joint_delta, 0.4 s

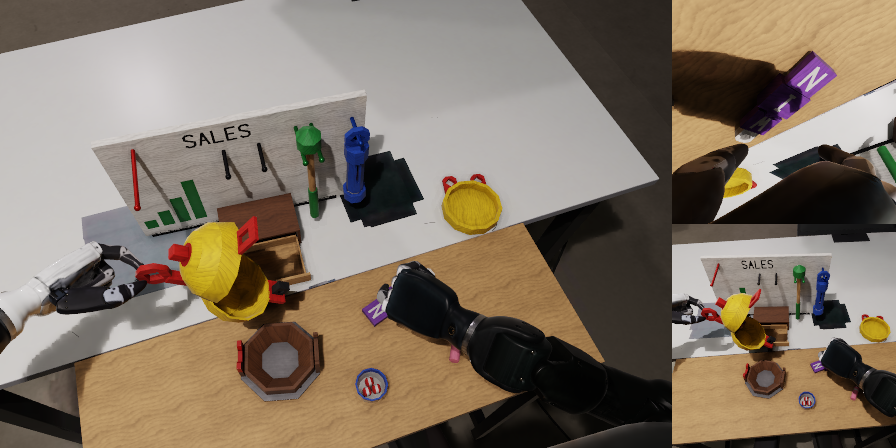R joints -30 -32 37 -28 -84 -13 46, 436 -116 78, 48 -5 -87, 42 89 18, 54, tips -31 75 171, -33 145 178, -32 98 117, -52 101 114, -69 103 109. L joints -80 68 -101 18 -72 -15 -24, 488 235 211, -16 -90 -41, 99 -14 -10, 7, tips -7 94 171, -7 128 182, 6 98 122, 25 101 123, 44 103 122. Camera 141 72 862, 48 -13 -87, -25 -97 0

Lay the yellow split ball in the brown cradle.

R451441588460539444448515t500498500i500502500 L643574564247511509797493i500500500
